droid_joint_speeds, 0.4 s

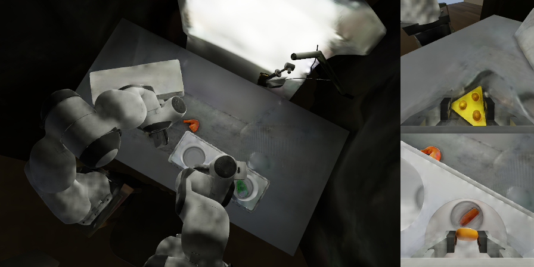R joints 2 -10 12 -171 7 162 26, 311 -186 129, 1 1 -100, 43 -90 0, 29. L joints -20 26 2 -141 19 136 -126, 338 169 16, -39 38 -84, 70 71 0, 44. Camera 212 -154 1340, 16 9 -98, 48 -88 0

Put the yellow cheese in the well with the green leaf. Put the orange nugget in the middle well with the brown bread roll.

[-0.04, 0.14, 0.01, 0.00, -0.08, 0.13, 0.05, 0.69, 0.00, 0.00, 0.00, 0.00, 0.00, 0.00, 0.00, 0.50]
